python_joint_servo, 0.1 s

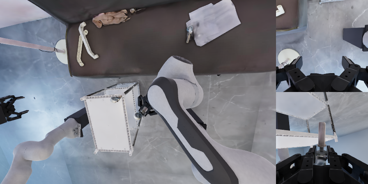R joints 0 11 29 -121 48 89 10, 284 -196 386, -78 47 -42, -58 -79 19, 22. L joints -1 -42 0 -153 0 112 46, 330 572 416, 1 0 -100, -100 3 -1, 85. Camera 513 -261 882, -22 17 -96, -5 -98 -17
right.servo_j([0.006, 0.199, 0.501, -2.108, 0.841, 1.548, 0.183])
right.gripper.move(0.022)
left.servo_j([-0.012, -0.727, 0.001, -2.673, 0.002, 1.955, 0.804])
left.gripper.move(0.085)

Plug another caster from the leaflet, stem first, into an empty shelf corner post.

right.servo_j([0.205, 0.117, 0.476, -2.259, 1.080, 1.579, 0.072])
right.gripper.move(0.000)
